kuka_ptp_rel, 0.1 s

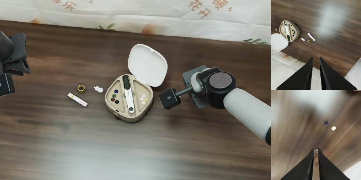R joints -50 25 -68 -77 -30 17 -66, 507 -93 57, 8 -5 -100, 88 47 5, 9. L joints -67 48 -56 -50 -58 -81 -21, 449 334 232, 1 -29 -96, -28 92 -28, 14. Camera 21 21 1118, 42 5 -91, 12 -99 0

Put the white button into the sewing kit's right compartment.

R: PTP_REL {A1 -0.10, A2 -4.49, A3 -1.34, A4 0.75, A5 -2.12, A6 4.66, A7 -0.76}
R: GRIP(5.9)
L: GRIP(15.0)
